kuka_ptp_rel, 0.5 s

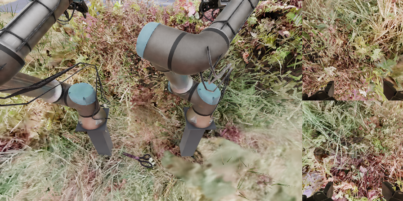R joints 50 -126 108 -96 -74 -37, 378 -356 1109, 48 -3 -88, 0 100 -3, 87. L joints 72 -127 112 -103 -81 -16, 371 374 1103, 50 1 -87, -1 100 0, 88. Camera -562 2 1429, 68 -3 -73, -3 -100 2

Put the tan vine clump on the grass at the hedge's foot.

R: PTP_REL {A1 26.36, A2 14.39, A3 -11.48, A4 -1.75, A5 -11.98, A6 25.63}
R: GRIP(87.6)
